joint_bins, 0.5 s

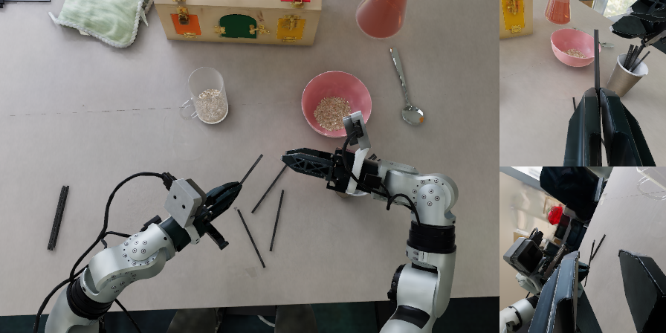R joints -56 -40 3 26 95 79 19, 333 -49 197, 24 97 -11, 38 -19 -91, 28. L joints -26 48 -6 -40 -84 47 15, 286 37 170, 65 -72 -25, -67 -70 26, 3. Camera 158 2 860, 23 2 -97, 4 -100 -1

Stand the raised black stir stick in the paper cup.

129 125 132 126 127 124 133 88 128 128 127 127 128 128 130 0
